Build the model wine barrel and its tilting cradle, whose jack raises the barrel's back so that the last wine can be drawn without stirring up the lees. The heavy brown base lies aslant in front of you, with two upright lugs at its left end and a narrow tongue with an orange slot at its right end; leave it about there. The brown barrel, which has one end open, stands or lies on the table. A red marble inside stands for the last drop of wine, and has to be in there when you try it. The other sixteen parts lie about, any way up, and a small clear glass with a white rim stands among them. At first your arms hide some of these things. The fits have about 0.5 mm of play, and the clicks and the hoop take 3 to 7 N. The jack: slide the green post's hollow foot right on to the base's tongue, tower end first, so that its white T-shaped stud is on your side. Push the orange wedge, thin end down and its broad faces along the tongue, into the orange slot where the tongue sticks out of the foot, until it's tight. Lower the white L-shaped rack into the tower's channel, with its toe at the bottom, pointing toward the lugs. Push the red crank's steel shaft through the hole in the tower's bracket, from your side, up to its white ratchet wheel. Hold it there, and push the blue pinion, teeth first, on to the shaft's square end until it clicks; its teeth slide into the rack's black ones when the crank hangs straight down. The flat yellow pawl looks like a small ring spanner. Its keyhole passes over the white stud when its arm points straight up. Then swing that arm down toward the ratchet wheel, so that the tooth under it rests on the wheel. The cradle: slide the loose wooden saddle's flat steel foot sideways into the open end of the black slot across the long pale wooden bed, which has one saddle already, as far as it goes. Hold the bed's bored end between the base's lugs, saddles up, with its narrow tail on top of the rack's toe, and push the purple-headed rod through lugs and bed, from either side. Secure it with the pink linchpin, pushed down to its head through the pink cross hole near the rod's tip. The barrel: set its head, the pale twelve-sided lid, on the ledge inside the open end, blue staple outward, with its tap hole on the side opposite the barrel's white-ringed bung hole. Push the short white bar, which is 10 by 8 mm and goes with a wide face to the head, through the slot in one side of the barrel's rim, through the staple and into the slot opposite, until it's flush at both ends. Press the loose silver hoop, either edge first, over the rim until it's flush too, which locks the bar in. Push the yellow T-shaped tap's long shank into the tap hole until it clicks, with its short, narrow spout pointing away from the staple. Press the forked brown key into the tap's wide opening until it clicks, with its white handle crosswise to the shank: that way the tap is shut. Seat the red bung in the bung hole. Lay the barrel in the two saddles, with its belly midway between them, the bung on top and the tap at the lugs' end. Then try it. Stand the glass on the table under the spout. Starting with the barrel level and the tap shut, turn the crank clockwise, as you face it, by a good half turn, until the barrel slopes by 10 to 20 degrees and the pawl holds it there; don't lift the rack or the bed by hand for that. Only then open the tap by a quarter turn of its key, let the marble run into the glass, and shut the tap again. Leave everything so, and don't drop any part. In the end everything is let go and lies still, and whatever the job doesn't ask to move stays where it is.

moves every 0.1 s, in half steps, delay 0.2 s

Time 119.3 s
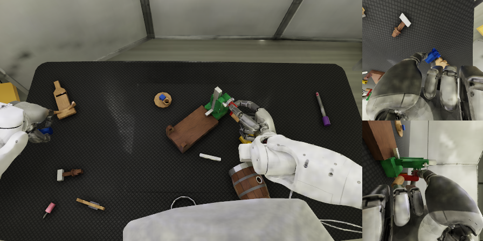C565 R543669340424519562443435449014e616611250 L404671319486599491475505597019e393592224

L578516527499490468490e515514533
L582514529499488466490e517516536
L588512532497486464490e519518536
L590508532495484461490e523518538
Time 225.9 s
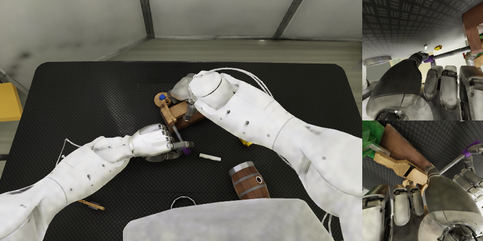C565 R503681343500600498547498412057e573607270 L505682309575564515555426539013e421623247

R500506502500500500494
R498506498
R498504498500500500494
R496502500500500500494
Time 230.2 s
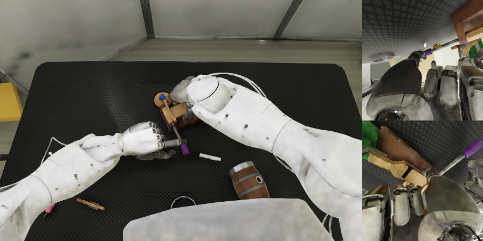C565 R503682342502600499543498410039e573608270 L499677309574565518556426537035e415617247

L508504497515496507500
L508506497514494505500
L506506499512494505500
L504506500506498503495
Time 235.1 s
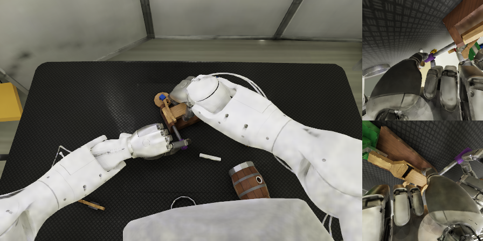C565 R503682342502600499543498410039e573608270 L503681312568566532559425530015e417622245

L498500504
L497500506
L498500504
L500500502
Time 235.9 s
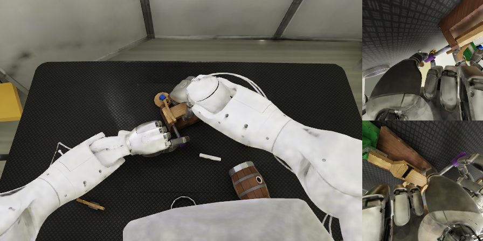C565 R503682342502600499543498410039e573608270 L502681314568566531559425530015e418622246

L495500508
L500500500
L500500500500500500500
hold
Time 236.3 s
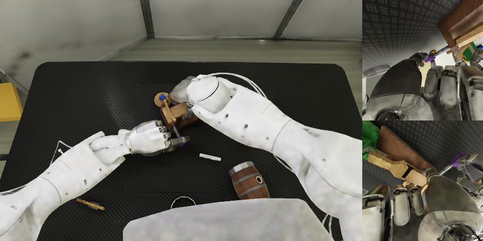C565 R503682342502600499543498410039e573608270 L502681315568566531559425529015e418622246

hold
hold
hold
R500500500502500502490
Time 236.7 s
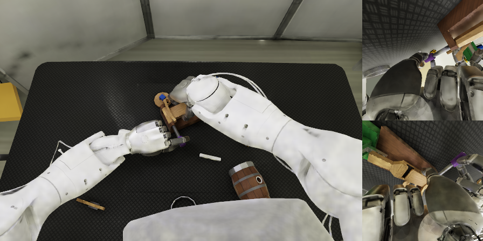C565 R503682342502600499543498410039e573608270 L502681315568566531560425529015e418622246

L498498502
L496498504
L495500506
L497500508
L497500506
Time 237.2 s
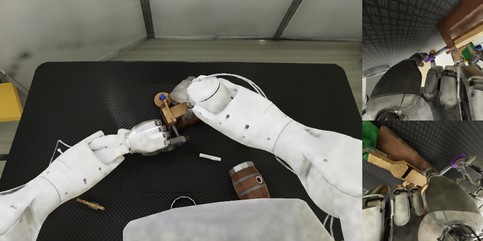C565 R503682342501600499543499410039e574608270 L501681315568566531559425529015e418622246

L498500504
L497500506
L497500506
L497500506
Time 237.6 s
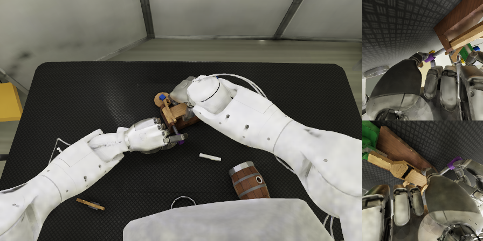C565 R503682342501600500543499410039e574608270 L500681317568566531559425530015e419622247

L497500506
L497498506
L497498506
L495500506
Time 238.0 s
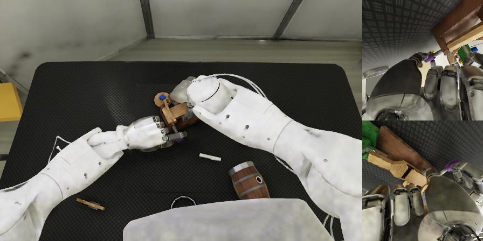C565 R503682342501600500543499410039e574608270 L500681318568566531560425529015e420622248

L495500508
L495498508
L495498508
L495500508
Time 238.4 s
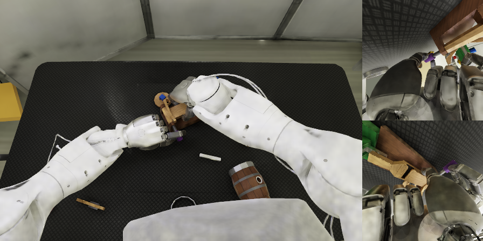C565 R503682342501600500543499410039e574608270 L499681319568566531560425529015e421622248

L497500508
L497500506
L497500506
L497498506
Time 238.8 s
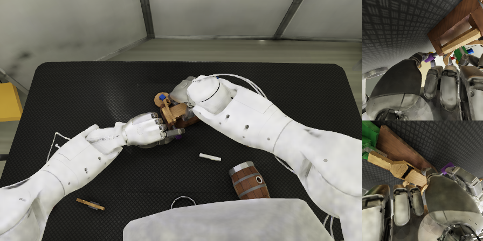C565 R503682342501600500543500410039e574608270 L498681321568566531559425530015e421622249

L497498506
L497500506
L495500506
L497500506
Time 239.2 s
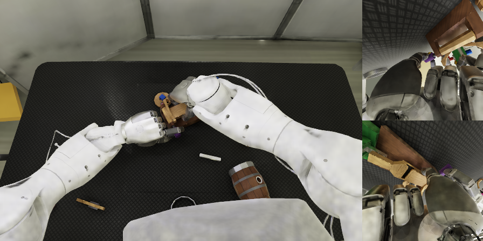C565 R503682342501600500543500410039e574608270 L498681322568566531560425530015e422622250

L497500508
L495500506
L497498506
L497498506e503492510
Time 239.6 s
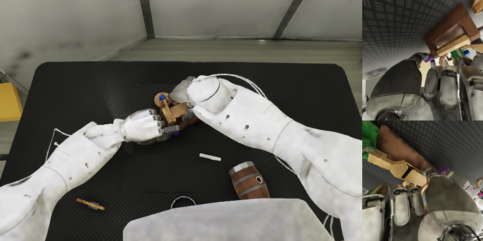C565 R503682342501600500543500410039e574608270 L497681324568566531559425530015e423622250

L498500504
L498500504
L498498504
hold
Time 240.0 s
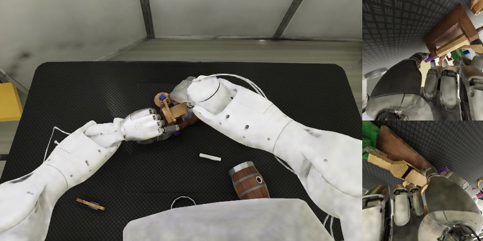C565 R503682342501600500543500410039e574608270 L497681324568566530560425529015e424621252

hold
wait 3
L498498504500498500514
L498498504500498500508
L496498504500498500509
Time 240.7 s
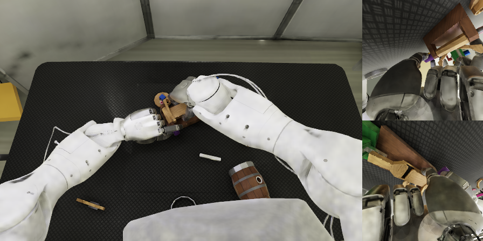C565 R503682342501600500543499410039e574608270 L497681324568566530560425529016e424621252

L498500502500500500507
L496498502
L496496500
L490492497
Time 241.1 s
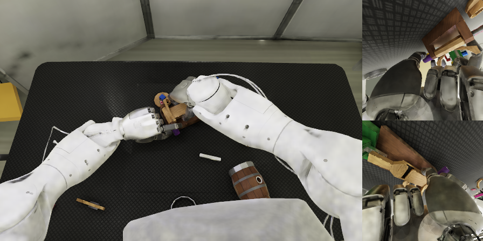C565 R503682342501600500543499410039e574608270 L496681325568566531559425530025e424621252

L486488495
L477478492500500500507
L469470489500500500507
L453452466
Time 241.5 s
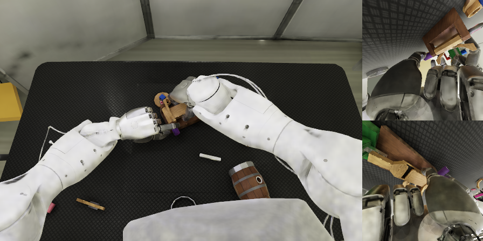C565 R503682342501600500543499410039e574608270 L494679324568566531559425529027e420619250

L443436443
L435432436
L436430434
L461460464
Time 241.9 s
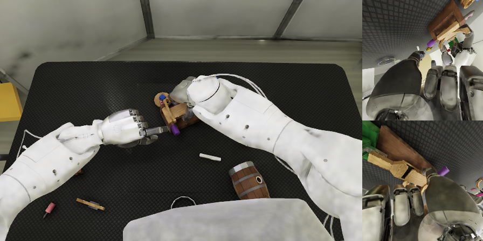C565 R503682342501600500543499410039e574608270 L484668315569566531559425529031e408611243

L487490493
hold
hold
hold
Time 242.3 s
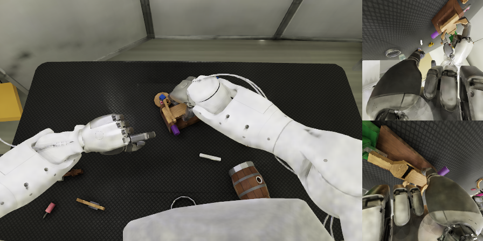C565 R503682342501600500543499410039e574608270 L478661309568566531559425529031e400605235

R505500492500498500490
R507500487500494500490
R510500483500492500490
R510502483500492500490
R510502483500492500490
R510502483500490500490
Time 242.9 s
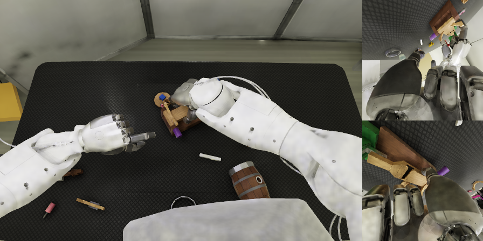C565 R504682339500600500547500412039e578608270 L478661309568566531559425529031e400605235

R510502483498490500490
R508502483498492500490
R505502488
R505502488500496500490
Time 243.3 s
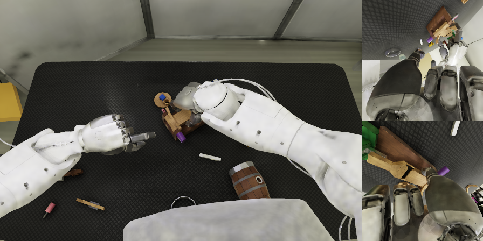C565 R505682336500600500553500415038e581607269 L478661309568566531559425529031e400605235

R505502486500494498490
R505502488498494498490
R505502488498494500490
R505502488
